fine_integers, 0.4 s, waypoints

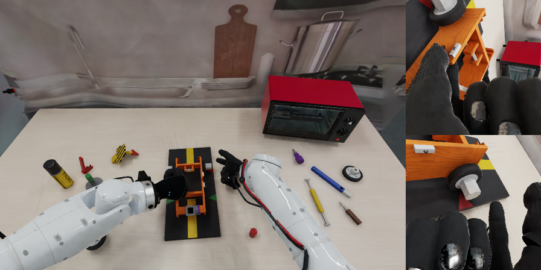R 568 -62 72, 86 50 11, -4 -14 99, 31, tips -9 -133 194, -1 -177 190, -4 -127 90, 6 -125 86, 10 -127 69. L 471 80 59, 63 13 -77, 29 -95 8, 1, tips -9 154 183, -12 156 173, -11 134 94, -1 132 79, 10 126 67. Camera 93 -15 699, 68 1 -73, 0 -100 -2
56834,-6246,7217,9496,14608,17264,3098,-900,-13302,19403,-128,-17734,18982,-382,-12697,9021,636,-12517,8565,1031,-12673,6936,47106,8039,5939,-28924,-4762,-10635,120,-926,15405,18284,-1185,15582,17254,-1095,13383,9441,-144,13180,7940,983,12577,6711

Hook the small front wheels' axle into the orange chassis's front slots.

56911,-6254,7268,9512,14603,17260,3373,-876,-13320,19395,-110,-17708,18969,-384,-12698,9019,636,-12517,8565,1033,-12672,6938,47873,8112,5567,-29078,-4824,-9858,0,-953,15397,18290,-1227,15669,17320,-1094,13383,9443,-145,13180,7939,984,12577,6712
